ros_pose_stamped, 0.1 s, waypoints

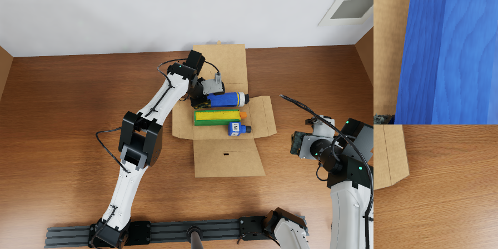R 251 -352 177, 58 -13 -81, -18 -98 4, 81. L 468 -72 45, 5 -49 -87, -99 -10 0, 56. Camera 68 20 797, 37 -1 -93, -4 -100 -1
right_pose: {position: {x: 0.2509, y: -0.3522, z: 0.1774}, orientation: {x: 0.947, y: -0.080, z: 0.308, w: 0.045}}
right_gripper: {position: 0.0806}
left_pose: {position: {x: 0.4684, y: -0.0725, z: 0.0452}, orientation: {x: 0.717, y: -0.649, z: 0.190, w: 0.171}}
left_gripper: {position: 0.0565}

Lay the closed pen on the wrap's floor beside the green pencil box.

right_pose: {position: {x: 0.2508, y: -0.3518, z: 0.1776}, orientation: {x: 0.948, y: -0.082, z: 0.304, w: 0.045}}
right_gripper: {position: 0.0804}
left_pose: {position: {x: 0.4624, y: -0.0738, z: 0.0385}, orientation: {x: 0.716, y: -0.648, z: 0.195, w: 0.172}}
left_gripper: {position: 0.0126}
